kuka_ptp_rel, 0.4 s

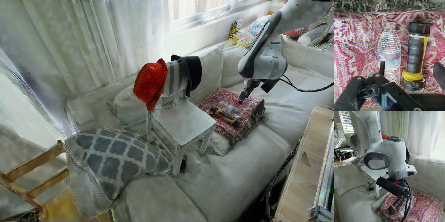R joints -27 45 2 -128 29 178 -52, 459 -240 252, 11 1 -99, 6 100 2, 72. Camera 269 573 884, 52 -51 -69, -74 -67 -7

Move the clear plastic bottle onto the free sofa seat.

PTP_REL {A1 -1.20, A2 6.49, A3 0.33, A4 5.86, A5 -0.44, A6 0.93, A7 -1.00}
GRIP(73.0)
